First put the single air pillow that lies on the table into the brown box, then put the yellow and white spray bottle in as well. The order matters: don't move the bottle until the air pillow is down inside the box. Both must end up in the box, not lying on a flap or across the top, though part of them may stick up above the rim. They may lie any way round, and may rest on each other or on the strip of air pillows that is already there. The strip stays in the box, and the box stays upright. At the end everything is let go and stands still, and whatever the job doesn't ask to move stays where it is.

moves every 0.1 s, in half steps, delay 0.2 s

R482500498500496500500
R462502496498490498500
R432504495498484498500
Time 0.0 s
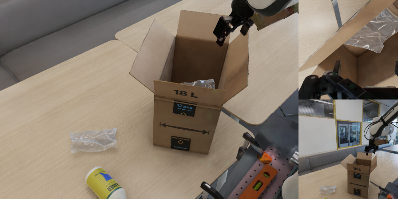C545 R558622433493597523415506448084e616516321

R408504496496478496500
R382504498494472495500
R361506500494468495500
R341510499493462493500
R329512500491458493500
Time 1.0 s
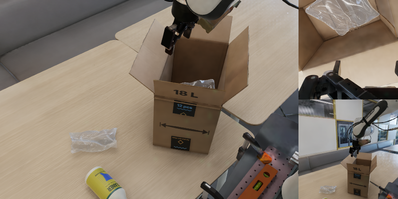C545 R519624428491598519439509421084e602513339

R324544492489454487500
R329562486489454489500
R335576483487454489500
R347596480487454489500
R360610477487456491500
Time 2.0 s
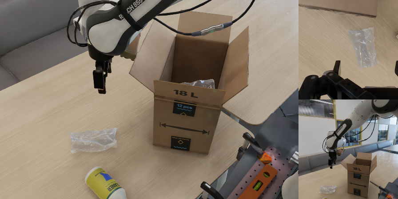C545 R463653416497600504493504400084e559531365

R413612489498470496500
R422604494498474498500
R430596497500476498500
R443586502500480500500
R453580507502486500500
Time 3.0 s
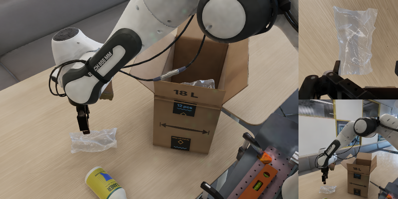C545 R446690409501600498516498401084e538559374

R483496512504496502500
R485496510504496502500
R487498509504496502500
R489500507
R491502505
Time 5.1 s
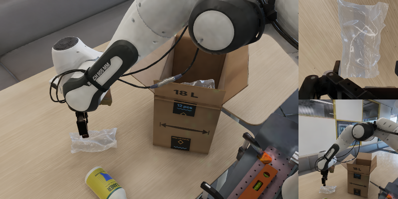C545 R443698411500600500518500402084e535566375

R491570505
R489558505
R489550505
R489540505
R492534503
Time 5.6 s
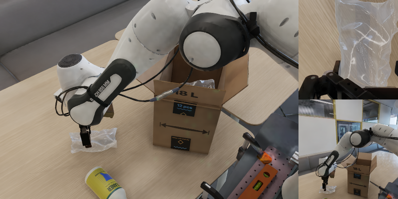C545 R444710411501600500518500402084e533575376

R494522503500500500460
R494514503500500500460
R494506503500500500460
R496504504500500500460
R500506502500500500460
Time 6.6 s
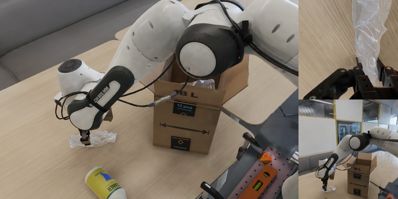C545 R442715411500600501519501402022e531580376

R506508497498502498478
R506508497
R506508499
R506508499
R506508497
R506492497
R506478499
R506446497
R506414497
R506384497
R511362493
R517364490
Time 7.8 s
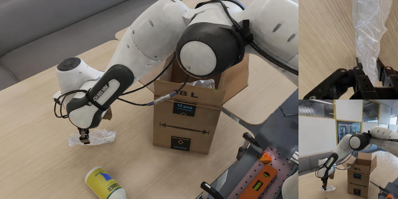C545 R441714412499600501519501402022e531580376

R522376484
R526412483
R526442481494502497490
R526464481494502499490
R524474482494502499490
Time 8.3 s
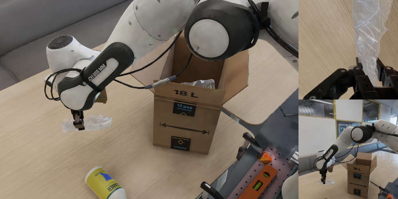C545 R439695413500600502520502402022e534568374

R520474484494504499490
R515472488
R513472489
R513478489
R511488491
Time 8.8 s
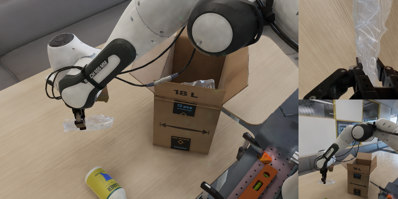C545 R441693412500600501519501402022e535566375

R507498491
R503504494
R498506498
R496506502
R496504504
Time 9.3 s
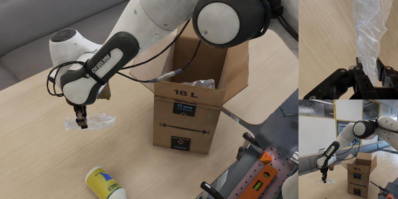C545 R443691411500600500519500402022e537562375

R494504503
R494504503
R494504503
R494504503
R494504503
R494504503
R496504504
R496504502
R498504502
hold
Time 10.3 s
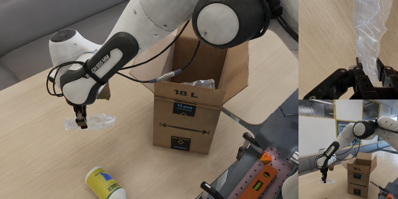C545 R443691411500600499518499402022e537563375

hold
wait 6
R502480500
R502460500
R502430498
R507404495500502500490
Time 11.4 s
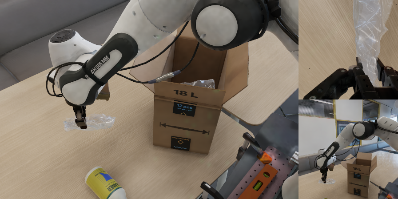C545 R442691411500600500518500402022e537563374

R511372487498506498490
R518354480496508498490
R529336473494512497490
R538326468494514497490
R554324467494514495490
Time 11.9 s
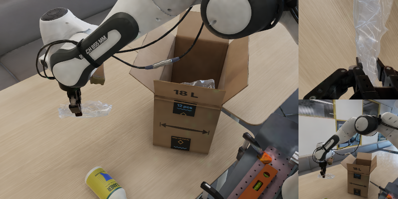C545 R440676412501600500516500401022e539556373

R566326469494516495490
R587336475492516497490
R604348483492516497490
R635372496492516499490
R657392502492514499490
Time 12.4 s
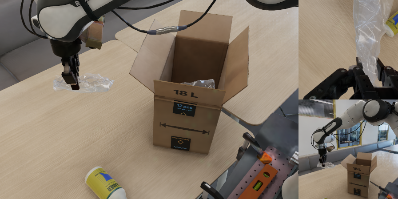C545 R446641409503600497506496400022e551538366

R676422508494512501490
R688442510494510501490
R698462513494508501490
R702474513494508499490
R702482513494506499490
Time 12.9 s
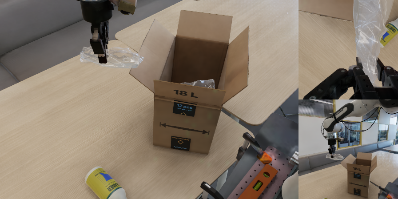C545 R467623412503600492497492400022e567525361

R700488511494506497490
R696504510494506497490
R690518510494506497490
R662564511496508500490
R634604510496510502490
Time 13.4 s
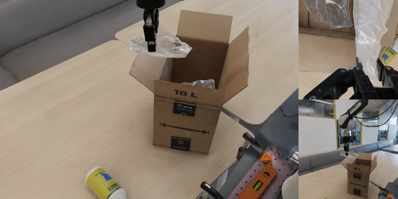C545 R504618420505599487488488401022e585516352

R591642514497510506490
R559668514499508508490
R534676518501508508490
R522678520501506508490
R514670520501504506490
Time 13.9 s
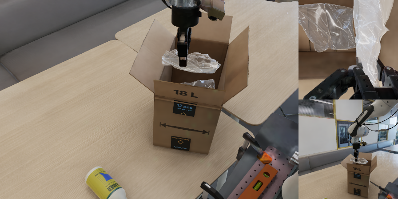C545 R524638423503598483480484403022e589516353

R510660519501504506490
R508644515503502506490
R507632513503500506490
R505616509504498504490
R503604506504498504490
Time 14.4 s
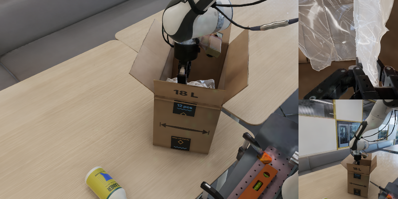C545 R526667425500598482475483405022e578522366

R501588506504496504490
R497578508503496506490
R497564508503496506490
R495552508501496506490
R497534506502496504540
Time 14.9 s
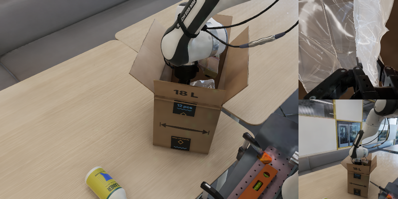C545 R527684425501598483475483405022e571529375

R495520506503496506540
R495512506503496506540
R498508504503496506540
R498506502503498506535
R500506502503498506526
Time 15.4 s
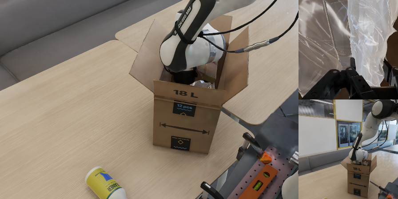C545 R527689426501598482475483405045e569533379

R502506500502498504516
R504504496502498502507
R504502496
R503500494
R500498496
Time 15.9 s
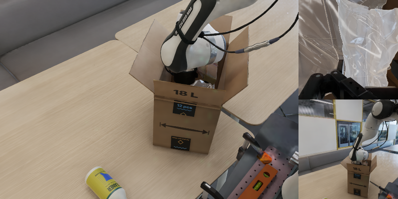C545 R527690427499599483476483404076e569533380

R500496498
R500496500
R500496500
R500496500
R500496500
R500496500
R500496500
R500496500
R500496500
R502496500
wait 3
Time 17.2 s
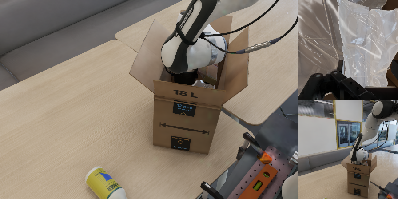C545 R527690427498599484477484404075e570533379

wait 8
R498480498
R498460498
R500426498
R502400500
R503372510498502500500
R506354523
R506340543498506500509
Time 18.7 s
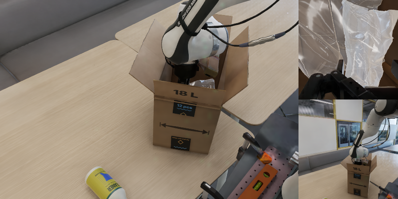C545 R526680427497599484477483404075e573528375

R502334561496510502509
R487332543500514504507
R476334522502518504500
R460354464508518503500
R448372418510518501500
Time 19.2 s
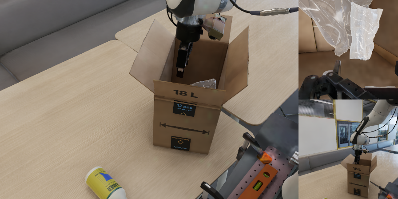C545 R524650434492598483473481406084e584519362

R438396379514518499500
R437414355516518498500
R442434345518520498500
R444448347520522500500
R441474351522524502500
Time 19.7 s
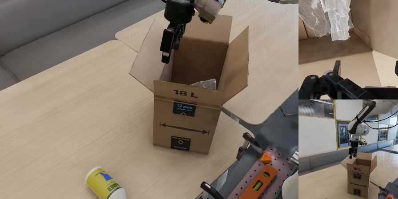C545 R513629420488599488464485408084e593514346

R437496357524524504500
R434532362524524504500
R431560370523524506500
R434592384521524506500
R432614396517522508500
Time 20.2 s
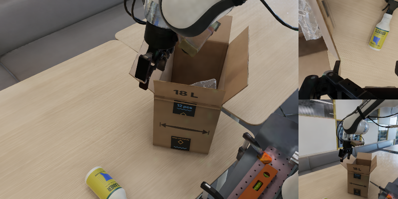C545 R500623389485599499452492413084e603513329

R436624419513520509500
R437628433507516509500
R443614454503514506500
R445600464499512506500
R447584470497510508500
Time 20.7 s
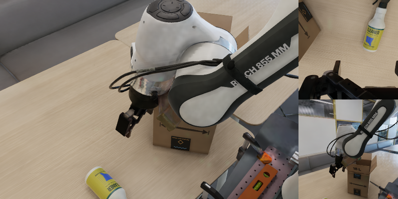C545 R490642367483597515440502420084e594514330

R447570470495508508500
R445566470493506509500
R445564468493506509500
R443572466493506509500
R445578464493508507500
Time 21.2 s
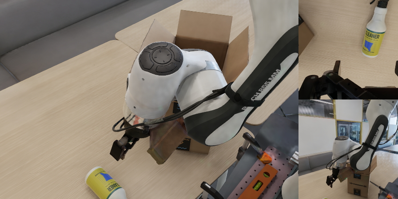C545 R487656363482596520437504423084e582515341

R444586460493508507500
R444590458495508506500
R443594464495506506500
R445596468498506504500
R448598480500506502500
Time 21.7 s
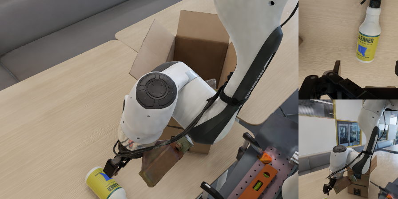C545 R482669357479595521433501426084e569522353

R451598487
R454590495
R458584500
R464562500
R470542499
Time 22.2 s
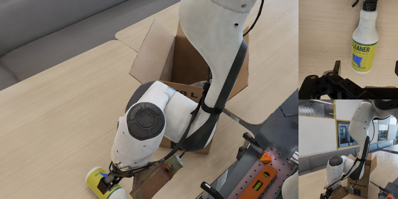C545 R477681355479595522431501427084e557530359

R474526495
R479516494
R483512494
R485512494
R486514495
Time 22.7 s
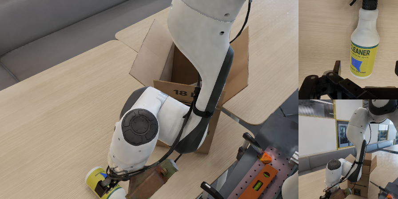C545 R475687356479596521431501428084e552535362

R490512497
R494508497
R498504500
hold
hold
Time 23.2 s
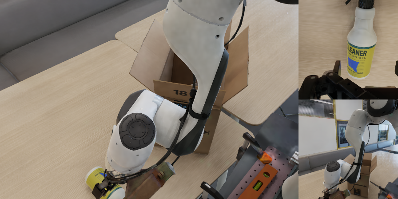C545 R473689355478595521431501428084e550537362

R502496500
R502496500
R502496500
R502496500
R502496500
R502496500
R502496500
R498512504
R493530507500502502500
R487554511
R481578512498504500500
R475596511
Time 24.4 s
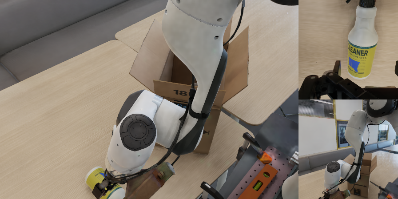C545 R473690356478595522431501428084e549538363

R473606511
R471604511
R471596511
R473584509
R475574507
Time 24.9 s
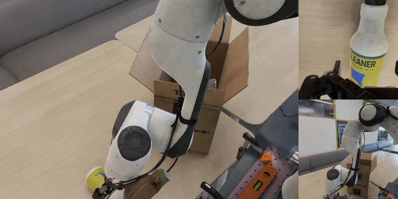C545 R471704359478595522430501429084e541548366

R479560506
R481552504
R486538501500502500460
R490526499500502500460
R492518497500500500460
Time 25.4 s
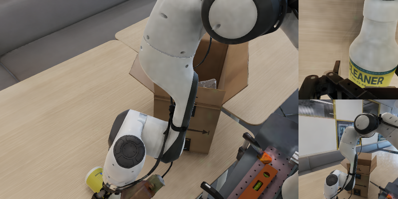C545 R468713361479595522430501429084e536557368

R496514498500500500460
R498514498498500500460
R498514498498500500460
R498514498498500500460
R498514498
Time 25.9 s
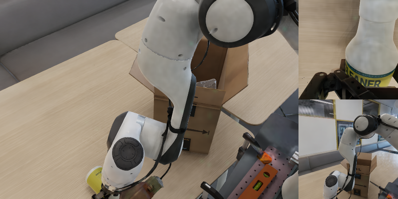C545 R467715361478595522429501429069e536558368

R498514498
R498514498
R498514498
R501500494
R505486492
R512454485
R518424478
R525394470
R531372469
R535376474
R538386480
R535420490
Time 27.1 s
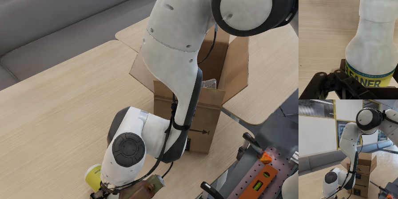C545 R468705357478595522429499430068e539551366

R530448497
R524468501
R518480500
R514484499
R510484499
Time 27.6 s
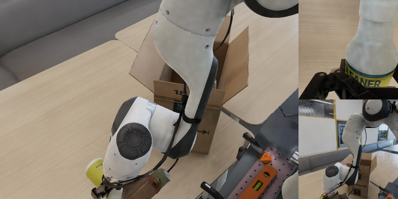C545 R471695355478595523429500430068e545541362

R504486498
R500490498
R498494496
R498498496
hold
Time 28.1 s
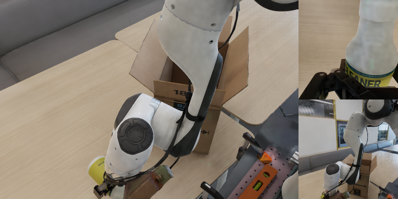C545 R472693356479595522429501429068e547540363

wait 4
R498504502
R498504502
R498504502
hold
R502484498
R507466493
R512436499500504500490
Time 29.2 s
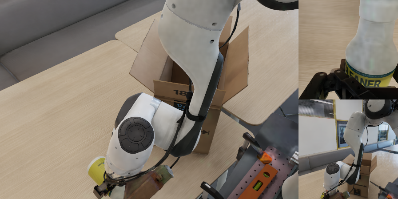C545 R472692355478595521429500429068e548539362

R519408506500506500490
R526388525500510500490
R530376539500512500490
R535374554498514498490
R538376558498516498490
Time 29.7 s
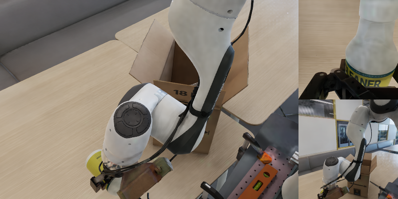C545 R472682356480596519426498433068e555532360

R540384559498516498490
R540392557498516496490
R540398557501516494490
R540400557501516492490
R544392563501518492490
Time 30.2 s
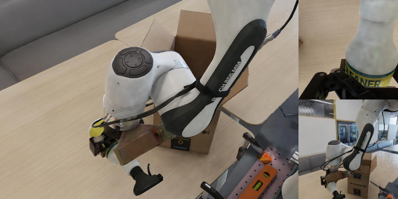C545 R474661367481597516419494442068e571521354

R545382569499522492490
R552370582495526489490
R557360590493528489490
R562360601491532489490
R565364607487534491490
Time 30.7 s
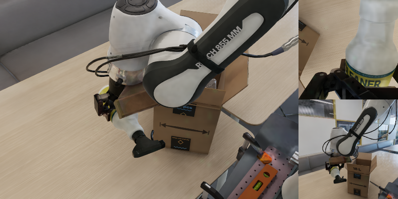C545 R480641381485598515411494455068e584515342

R581392611483538490490
R593418614479540490490
R609462612477540490490
R617494609477540492490
R622526601475538491490
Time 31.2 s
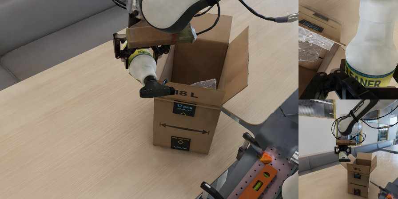C545 R492621402491599511403494475068e593514334

R623546593475536493490
R618570587475534493490
R614588582475532493490
R598604583479530494490
R583616587483528494490
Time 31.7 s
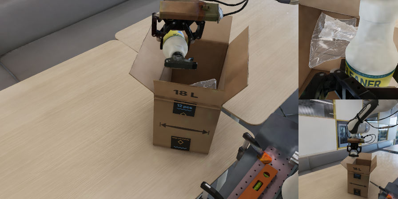C545 R519625426495600501400495504068e593514341

R565630593486524495490
R552638598489520493490
R540646601491518491490
R532652600493514489490
R521656585495512489490
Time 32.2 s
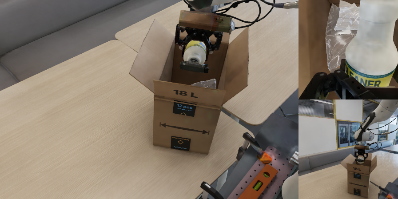C545 R536646442495600493402497522068e590517359

R513656570495510489490
R503648549497508492490
R498640534497506492490
R496624522497504492490
R494612515497504492490
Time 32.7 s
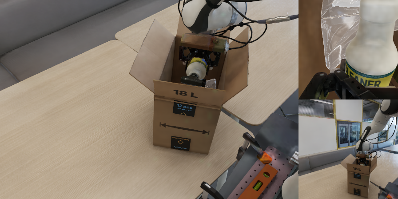C545 R541673454497600492404500527068e583528381

R491598509499504494490
R491588507499502494490
R492572503499502494490
R492562501499502492490
R492544499499500492516
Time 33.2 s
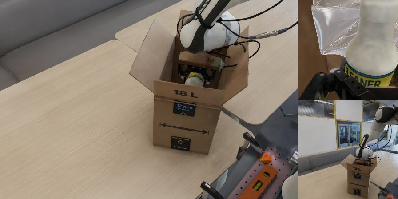C545 R542689457497600491404500529068e580538392

R492530499499500492516
R494520497499500494516
R494516497499502494510
R499516494497502492500
R499518492497502492500
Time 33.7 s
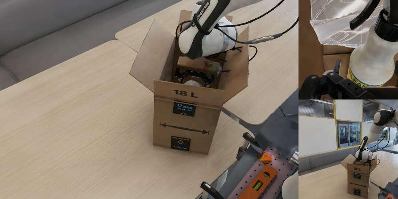C545 R541695458497600492404500528084e578542395

R499518490497502494500
R499514492496502496500
R502510496
R504502498
hold
